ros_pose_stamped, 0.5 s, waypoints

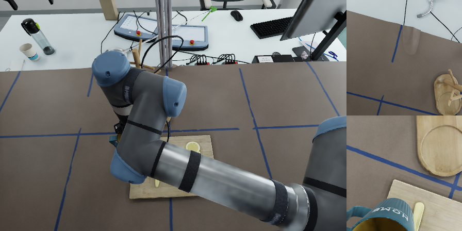R 514 92 175, 0 -3 -100, 34 -94 3, 9. L 761 339 475, -1 0 -100, 25 -97 0, 88. Camera 230 -11 759, 51 -2 -86, -5 -100 0
right_pose: {position: {x: 0.5139, y: 0.0922, z: 0.1746}, orientation: {x: 0.985, y: 0.170, z: -0.004, w: 0.016}}
right_gripper: {position: 0.0088}
left_pose: {position: {x: 0.7608, y: 0.3388, z: 0.4745}, orientation: {x: 0.992, y: 0.125, z: -0.004, w: 0.001}}
left_gripper: {position: 0.0877}

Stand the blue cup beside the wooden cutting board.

right_pose: {position: {x: 0.4044, y: 0.2236, z: 0.1103}, orientation: {x: 0.992, y: 0.127, z: -0.001, w: 0.001}}
right_gripper: {position: 0.0000}
left_gripper: {position: 0.0876}
